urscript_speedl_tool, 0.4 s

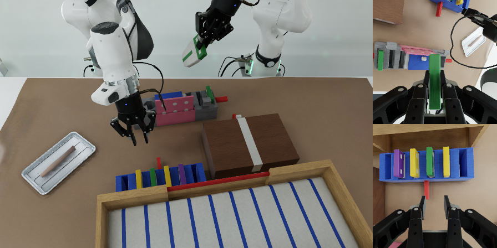R -142 677 450, 17 92 -36, -98 12 -16, 35. L 48 481 664, -45 87 -20, -80 -49 -34, 17. Camera 860, 0 80 60, 100 0 0

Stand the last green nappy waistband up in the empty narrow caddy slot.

speedl(in_tool([0.003, 0.004, 0.008, -0.12, -0.01, -0.04]), a=5) # right
rq_move(155) # right
speedl(in_tool([-0.077, -0.121, 0.202, 0.56, 0.43, 0.40]), a=5) # left
rq_move(255) # left
